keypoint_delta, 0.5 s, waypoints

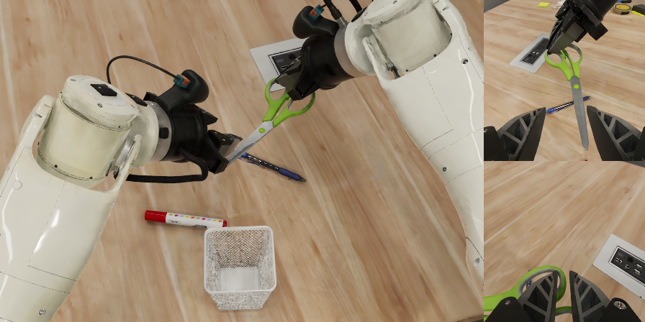R 68 659 596, -56 74 37, 55 0 83, 9. L -28 629 471, 55 67 50, 67 0 -74, 46. Camera 806, 0 83 56, 100 0 0

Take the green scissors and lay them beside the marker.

R495497501506500507496500492 L502501503498499503504500496
